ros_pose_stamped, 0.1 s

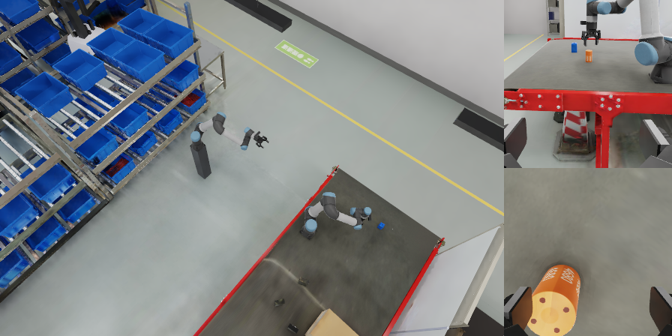R 420 -1201 113, 0 0 -100, -82 -57 0, 85. L 398 91 320, 3 -99 -16, -100 -3 0, 85. Camera -1248 -1064 3416, 37 31 -88, 65 -76 1
right_pose: {position: {x: 0.4197, y: -1.2014, z: 0.1134}, orientation: {x: -0.886, y: 0.463, z: -0.001, w: 0.001}}
right_gripper: {position: 0.0849}
left_pose: {position: {x: 0.3979, y: 0.0909, z: 0.3195}, orientation: {x: 0.548, y: -0.528, z: 0.465, w: 0.452}}
left_gripper: {position: 0.0849}

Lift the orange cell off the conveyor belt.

right_pose: {position: {x: 0.4241, y: -1.1892, z: 0.1120}, orientation: {x: -0.886, y: 0.463, z: -0.001, w: 0.001}}
left_pose: {position: {x: 0.3980, y: 0.0912, z: 0.3205}, orientation: {x: 0.547, y: -0.528, z: 0.466, w: 0.452}}
